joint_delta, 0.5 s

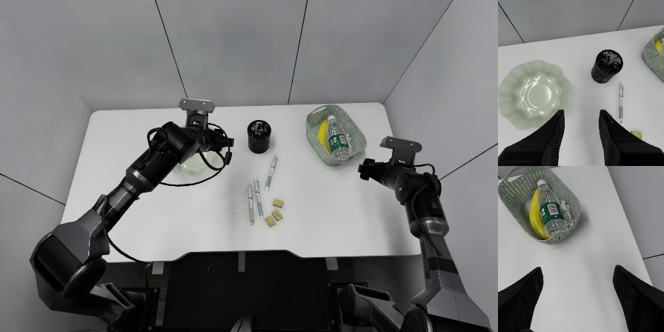R joints -12 74 -52 -3 38 3, 321 -383 225, 56 -14 -82, -24 -97 0, 73. L joints -35 99 -94 15 56 -31, 395 65 284, 54 -18 -82, -20 -98 8, 34. Camera 17 -36 899, 43 1 -90, -2 -100 -2

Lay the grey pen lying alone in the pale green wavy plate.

R502503505503499503500 L467616414508494479499
